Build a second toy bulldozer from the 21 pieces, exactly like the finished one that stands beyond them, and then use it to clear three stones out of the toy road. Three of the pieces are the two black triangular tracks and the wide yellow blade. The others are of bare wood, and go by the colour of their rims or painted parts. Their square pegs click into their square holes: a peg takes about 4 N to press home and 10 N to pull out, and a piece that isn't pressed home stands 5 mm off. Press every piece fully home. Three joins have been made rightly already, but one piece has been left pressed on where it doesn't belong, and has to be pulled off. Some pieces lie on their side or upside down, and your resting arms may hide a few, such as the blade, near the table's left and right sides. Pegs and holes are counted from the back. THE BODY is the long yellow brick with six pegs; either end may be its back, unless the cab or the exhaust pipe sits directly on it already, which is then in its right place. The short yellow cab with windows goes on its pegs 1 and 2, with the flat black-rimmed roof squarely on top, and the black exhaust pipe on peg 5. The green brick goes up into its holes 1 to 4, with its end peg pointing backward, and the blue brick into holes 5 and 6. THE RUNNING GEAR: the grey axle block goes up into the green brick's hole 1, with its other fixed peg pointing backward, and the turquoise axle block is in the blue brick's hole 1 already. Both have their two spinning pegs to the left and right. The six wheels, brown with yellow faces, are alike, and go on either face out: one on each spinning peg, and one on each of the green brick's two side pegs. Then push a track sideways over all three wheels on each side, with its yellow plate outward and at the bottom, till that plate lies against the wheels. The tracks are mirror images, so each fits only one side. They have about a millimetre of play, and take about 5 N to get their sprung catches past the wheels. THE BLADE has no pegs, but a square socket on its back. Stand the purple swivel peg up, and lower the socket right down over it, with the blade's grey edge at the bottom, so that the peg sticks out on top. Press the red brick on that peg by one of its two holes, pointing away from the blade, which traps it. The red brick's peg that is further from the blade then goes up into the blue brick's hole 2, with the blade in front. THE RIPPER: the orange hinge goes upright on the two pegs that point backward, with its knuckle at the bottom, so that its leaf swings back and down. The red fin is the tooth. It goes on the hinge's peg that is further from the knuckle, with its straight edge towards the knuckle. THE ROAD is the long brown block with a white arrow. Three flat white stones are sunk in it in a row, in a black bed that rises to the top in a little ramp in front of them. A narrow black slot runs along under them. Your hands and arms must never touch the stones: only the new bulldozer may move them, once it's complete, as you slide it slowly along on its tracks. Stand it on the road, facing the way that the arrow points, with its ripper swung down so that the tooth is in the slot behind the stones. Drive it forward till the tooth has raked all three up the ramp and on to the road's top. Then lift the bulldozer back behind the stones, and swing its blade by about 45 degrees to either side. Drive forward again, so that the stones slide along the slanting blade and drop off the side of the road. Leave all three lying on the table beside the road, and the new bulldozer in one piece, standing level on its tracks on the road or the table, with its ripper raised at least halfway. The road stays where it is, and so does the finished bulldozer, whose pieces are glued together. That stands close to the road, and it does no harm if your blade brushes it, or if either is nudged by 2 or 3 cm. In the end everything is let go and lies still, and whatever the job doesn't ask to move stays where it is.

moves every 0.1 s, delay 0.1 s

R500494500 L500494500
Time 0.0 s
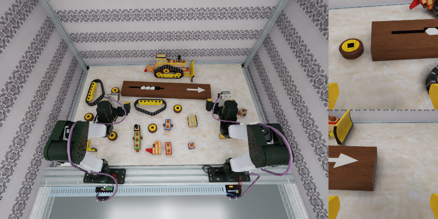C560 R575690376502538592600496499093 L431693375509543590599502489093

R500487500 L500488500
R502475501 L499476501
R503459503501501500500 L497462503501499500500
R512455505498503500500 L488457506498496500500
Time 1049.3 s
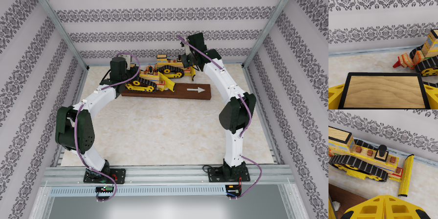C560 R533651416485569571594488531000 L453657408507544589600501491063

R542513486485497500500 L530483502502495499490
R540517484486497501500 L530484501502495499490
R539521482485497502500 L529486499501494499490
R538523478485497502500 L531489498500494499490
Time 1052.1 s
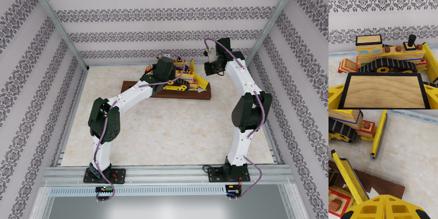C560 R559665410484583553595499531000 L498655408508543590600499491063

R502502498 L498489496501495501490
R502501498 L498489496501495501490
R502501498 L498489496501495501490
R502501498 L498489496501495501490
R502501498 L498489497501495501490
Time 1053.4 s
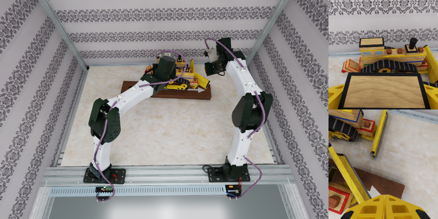C560 R559665409484584552595499531000 L498653407505542590600500495063

L498499500
R499502500
R499502500 L498499500
R499502500
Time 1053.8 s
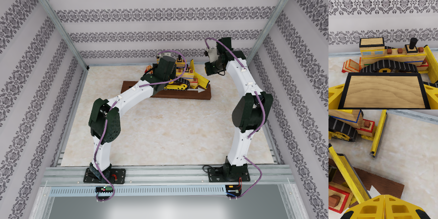C560 R559665409484584552595499531000 L497653407504543590600500495063

R499502501
R499502501
R499502501
R499503500
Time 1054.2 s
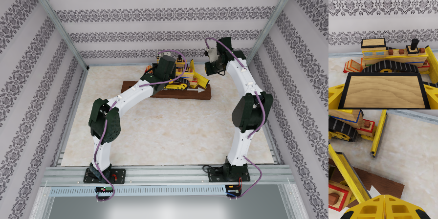C560 R559665409484584552595499531000 L497652407504542591600500496063

R500503500
R501504500501500500500
R502505500503499500500
R503511498503499500500
R504514496503500501500
R504512497504500501500
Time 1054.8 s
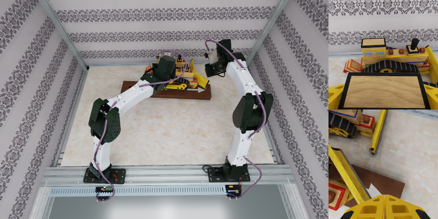C560 R560669407484585551595500531000 L497652407504542591600501496063

R504509498505500501500
R503510500506500500500
R501512502506500500500
R501508495505500500500
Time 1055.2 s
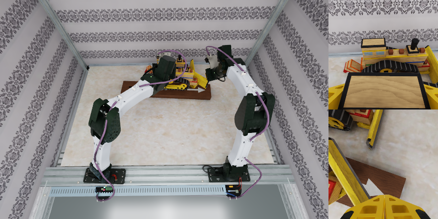C560 R561674406484585551595500531000 L497652407503542590600501496063

R501502488505500500500
R500502478502500500500
R498503473501500500500 L501497501
R495503474 L500496501
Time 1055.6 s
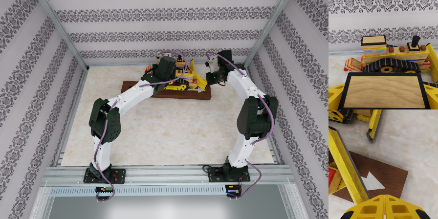C560 R562676401484584551595500531000 L497653407503544590600502496063

R492504475 L500497501
R489504477 L500497501
R484504478 L500496501
R480503480 L500496501
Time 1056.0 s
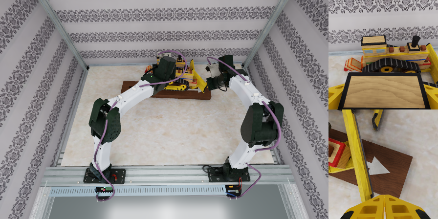C560 R560676391483585550595500533000 L497653407503544590600502496063

R479502483 L501497501
R478503485502503500500 L501497501
R479503487502504500500 L501497501
R479503490501505500500 L501497501
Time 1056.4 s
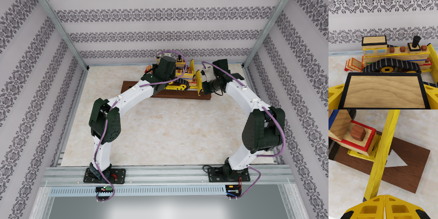C560 R553676385480584550594501535000 L497653407503543590600502496063

R479503492502505499500 L501497501
R487503495502505499500 L501497501
R488503497502505499500 L501497501
R490503499502505499500 L501497501
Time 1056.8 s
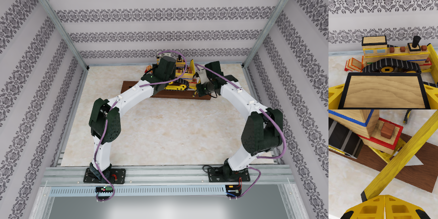C560 R547675383480585550594501535000 L497653407503543590600502496063

R488503500502505499500 L501497501
R490502500502505499500 L501497501
R492502502502505499500 L501498500
R493502504502505499500
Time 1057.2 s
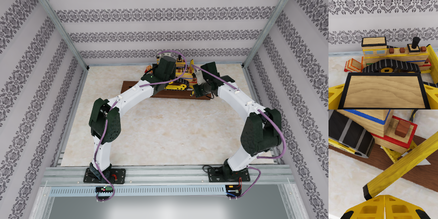C560 R543676382481585550594501535000 L497653407503543590600501496063

R492502505502504499500
R492502505502504499500
R492502507502504499500
R493503508502504499500
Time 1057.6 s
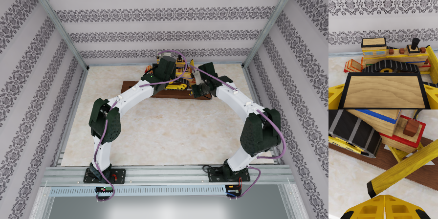C560 R540675381481584550594501534000 L497653407503542591600501496063

R495504508502504499500
R497507507501504499500
R498508507501504499500
R498508507501504499500
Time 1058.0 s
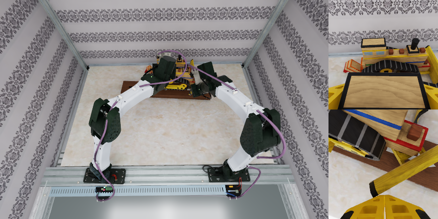C560 R540674382480584551594501534000 L497653407503542591600501496063

R498508507501504499500
R498508506501504498500
R498508506501504498500
R498508506501503498500
R498508507501503499500
R498508507501503499500
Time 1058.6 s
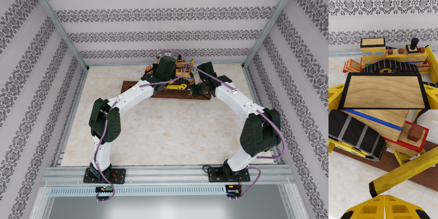C560 R540674382481584551594501534000 L497653407504542590600501496063

R498507507501503499500
R498508507501503499500
R498508507501503499500
R498508507501503499500
R498508507501503499500
R498508507501503499500
R498507506501503499500
R499505504
R500503503
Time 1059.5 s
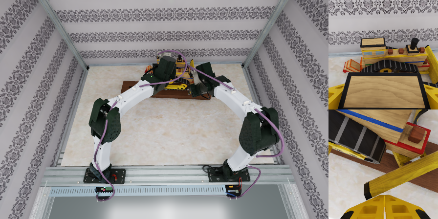C560 R539675383482584551595501532000 L497653407504542590600501496063

R501502502
R501502501
R501502501
R501503500
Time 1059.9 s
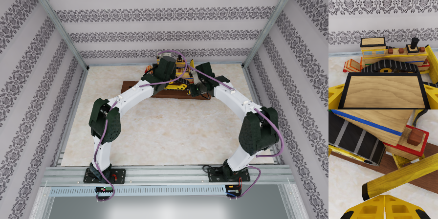C560 R539675383482583552595500532000 L497653407504543590600501496063

R501503500
R501503500
R504500494
R506497487
R508492475502500500500
R510487463505499501500
R507481457513498504500 L501502501501500499490
R502478459520497507500 L502506502503500498490
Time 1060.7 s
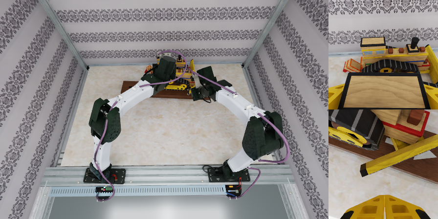C560 R541675374482583553595500532000 L497653407503543590600501496063

R495486473523496508500 L503510502503500498490
R489492488524496509500 L503511502502500498490
R486495501525497510500 L504508502503500498490
R485494505526497510500 L505507503503500497490
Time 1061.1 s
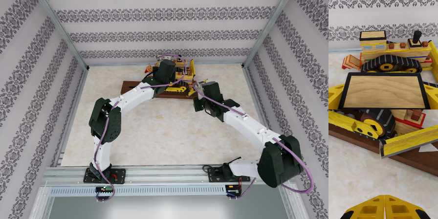C560 R539677365473570566593500537000 L497658407503543590600501496063

R487487504528497511500 L505504503503500497490
R487480502530497512500 L504502503
R489475498530497513540 L504502502501500500490
R490473495530496513540 L503504500499500501490
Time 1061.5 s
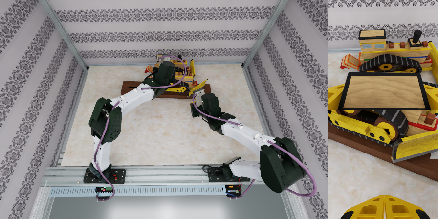C560 R536681363465554577591501541014 L497659407504542591600500496063

R491472499529497512540 L503504500
R490472502528497512540 L503504500
R488474509525497511540 L503504500
R488482512520498508527 L503504500
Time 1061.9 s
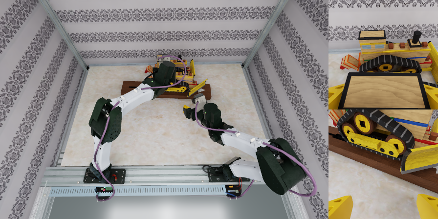C560 R533678363458533585590502544082 L497659407504542591600500496063

R490487511516498506511 L503504500
R492488508515498505500 L502504500
R494489505513498504500 L502504500
R495493503512498503500 L501504501
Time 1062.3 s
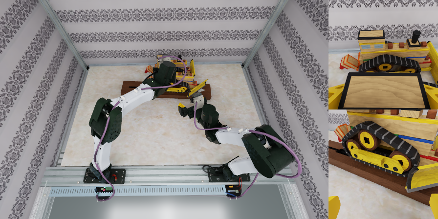C560 R530678368456522587590503544092 L498659407504542591600500495063

R495494501510498502500 L500504501
R495496500510498502500 L500504501
R495497499509498501500 L500503501
R498497498508498501500 L500503501
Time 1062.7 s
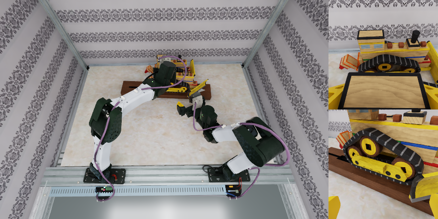C560 R528679370455515588589503545092 L498659407504542591600500495063

R500495496506498500500 L500503501
R501494495505498499500 L500503502
R501496495504498499500 L500503502
R501498494503498498500 L500503502
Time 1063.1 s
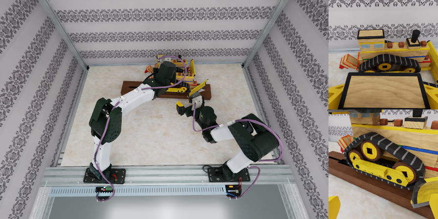C560 R527678370455512588589503545092 L498659407504542591600500495063

R501499494503499498500 L501502502
R501500494502499498500 L501502502
R501501494502498498500 L501502502
R502501494502499498500 L501502502
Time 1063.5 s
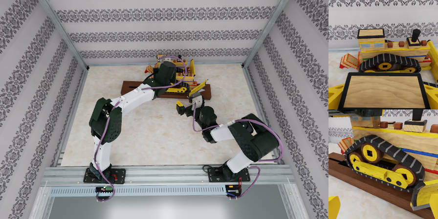C560 R527677370455511588589503545092 L498659407504542591600500495063

R502501494502499498500 L501502502
R502502494502499498500 L501502502
R502502494502499498500 L501502502
R502502494501499497500 L501502502
R502503495501499497500 L501503502
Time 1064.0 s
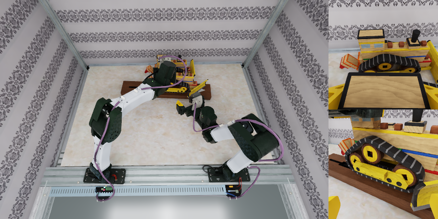C560 R527677370454510588589503545092 L498659407504542591600500495063

R502503495501499497500 L500504501
R502503495501499497500 L499504500
R502504495501499497500 L499502500
R502503495501499497500
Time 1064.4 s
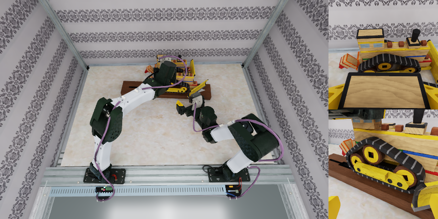C560 R527677370455510588589502546092 L498659407504543590600500495063

R501502495
R501501496
R501501496
R501501496
R501501496
R501501496
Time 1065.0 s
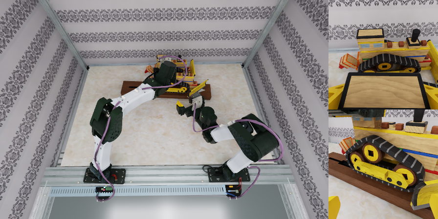C560 R527678370455511588589501546092 L498659407504543590600500495063

R501500496
R500498498
R500497499
R499497499
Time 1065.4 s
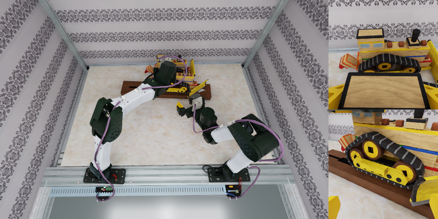C560 R528678369455512588589500546092 L498659407504542590600500496063

R499497499
R500497499 L500503500
R499497499 L500505501500501499490
R499497499 L499508501
R500498499 L499510502
R499497499 L499513502
R499497499 L499515502
R499497499 L500517501
R499498499 L500517501
R499497499 L500515501
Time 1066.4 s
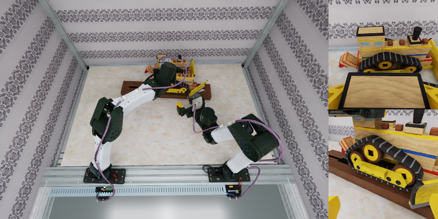C560 R528678369455512588589500546092 L498662407503543590600501496063

R499498499 L499512502
R500498499 L499513501500501499490
R499498499 L499515500498501499490
R500498499 L499517500
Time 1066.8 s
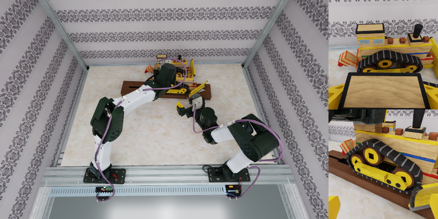C560 R528678369455511588589500546092 L498663407504543590600501496063

R500498499 L498518499497501500490
R500498499 L498516499
R500498499 L499515499
R500498499 L499515499
